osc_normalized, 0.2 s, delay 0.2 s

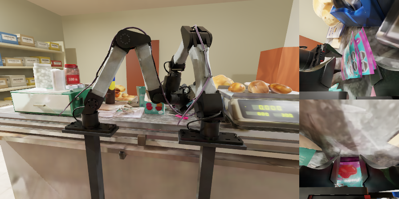R 357 -120 21, 8 8 -99, 69 -73 0, 50. L 282 -168 52, 76 -62 -19, -55 -46 -69, 78. Camera -476 -106 243, 96 18 -22, 18 -98 0

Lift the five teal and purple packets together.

[0.000, 0.002, 0.002, 0.000, 0.000, 0.000, -0.16, 0.002, 0.001, -0.001, 0.003, -0.003, 0.005, -0.79]
